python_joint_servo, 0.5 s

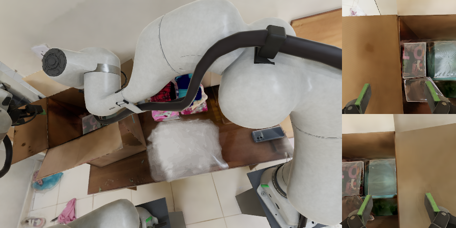R joints 34 30 23 -86 -43 128 71, 535 264 468, 50 5 -87, 10 -99 0, 90. L joints 11 -9 22 -137 -17 153 41, 498 599 468, 45 7 -89, 14 -99 -1, 91. Camera -8 2 1003, 51 4 -86, -24 -95 -18
right.servo_j([0.594, 0.521, 0.401, -1.495, -0.752, 2.239, 1.238])
right.gripper.move(0.090)
left.servo_j([0.184, -0.154, 0.388, -2.387, -0.296, 2.666, 0.708])
left.gripper.move(0.091)

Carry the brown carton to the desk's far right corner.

right.servo_j([0.601, 0.537, 0.400, -1.476, -0.744, 2.235, 1.224])
left.servo_j([0.169, -0.168, 0.404, -2.401, -0.295, 2.673, 0.708])
left.gripper.move(0.090)
